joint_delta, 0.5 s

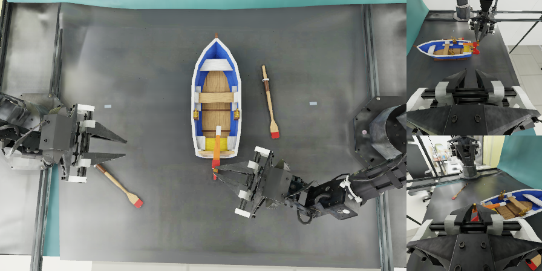R joints 34 16 42 63 -60 -28, -104 -21 113, 30 93 -23, 95 -31 -1, 8. L joints -30 -41 66 66 26 -80, -63 189 177, -3 -85 -53, -100 3 0, 22. Camera -149 -8 816, 18 3 -98, 2 -100 -3

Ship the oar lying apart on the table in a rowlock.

R501501502499498504510 L500500500500500500501
